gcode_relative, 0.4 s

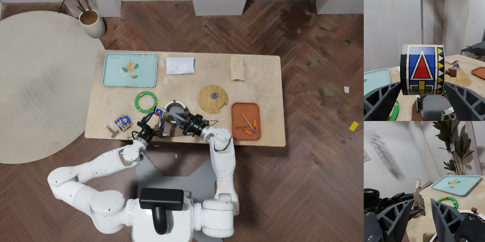R 441 -14 227, 46 88 -11, 77 -46 -44, 27. L 451 84 180, 87 -46 -18, -47 -89 -1, 64. Camera 112 -71 1398, 26 2 -97, 5 -100 -1

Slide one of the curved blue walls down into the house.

T1 G91 G1 X-0.9 Y4.5 Z4.1 A0.6 B0.4 C1.7 S26.1
T2 G91 G1 X0.4 Y-9.8 Z4.9 A-3.2 B-0.9 C1.9 S22.2
